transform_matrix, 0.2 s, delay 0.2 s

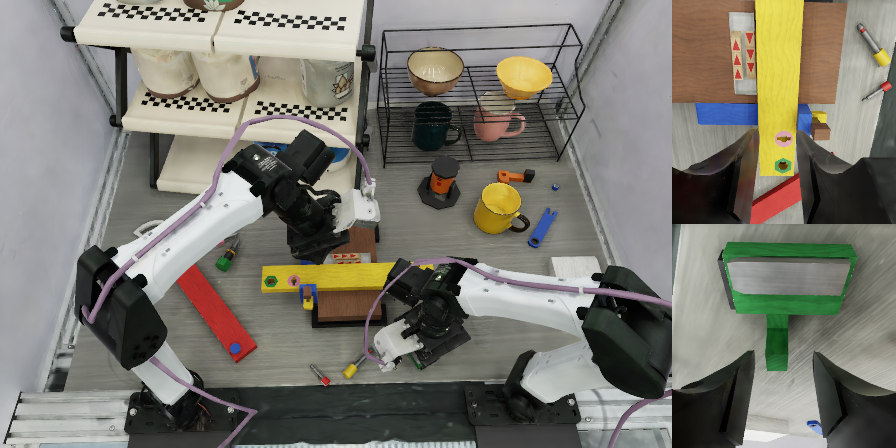R 133 -176 35, 1 0 -100, 87 49 1, 47. L 231 48 190, 0 -49 -87, -100 -3 2, 30. Camera -193 21 953, 53 0 -85, -2 -100 -1
right matrix: -0.494 0.869 0.009 0.133 0.869 0.494 0.000 -0.176 -0.004 0.007 -1.000 0.035; gripper: 0.047
left matrix: 0.040 -0.999 -0.002 0.231 -0.874 -0.034 -0.486 0.048 0.485 0.021 -0.874 0.190; gripper: 0.030

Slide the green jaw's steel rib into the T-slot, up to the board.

right matrix: -0.487 0.873 -0.005 0.129 0.873 0.487 -0.008 -0.182 -0.004 -0.008 -1.000 0.027
left matrix: 0.040 -0.999 -0.002 0.231 -0.874 -0.034 -0.485 0.048 0.484 0.021 -0.875 0.190
